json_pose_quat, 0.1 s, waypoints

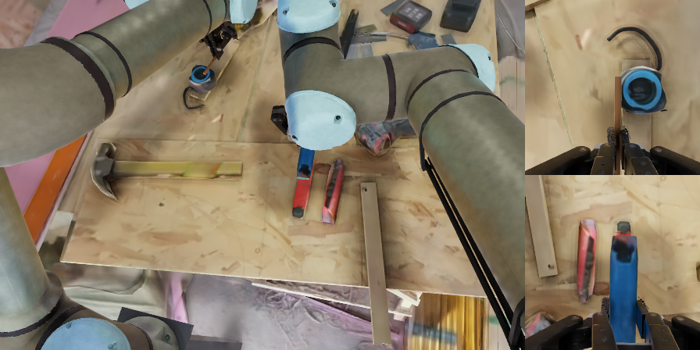R 452 8 153, -1 2 -100, -4 100 2, 29. L 694 280 105, 0 0 -100, 24 97 0, 7. Camera 96 -67 781, 38 21 -90, 22 -97 -13
{"right": {"position": [0.452, 0.008, 0.153], "rotation": [0.007, 0.022, -1.000, -0.011], "gripper": 0.029}, "left": {"position": [0.694, 0.280, 0.105], "rotation": [0.001, -0.121, -0.993, -0.002], "gripper": 0.007}}

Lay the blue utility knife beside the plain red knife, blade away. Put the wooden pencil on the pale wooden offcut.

{"right": {"position": [0.416, 0.069, 0.128], "rotation": [0.007, 0.009, -1.000, -0.011], "gripper": 0.000}, "left": {"position": [0.754, 0.296, 0.075], "rotation": [0.001, -0.118, -0.993, -0.001], "gripper": 0.000}}
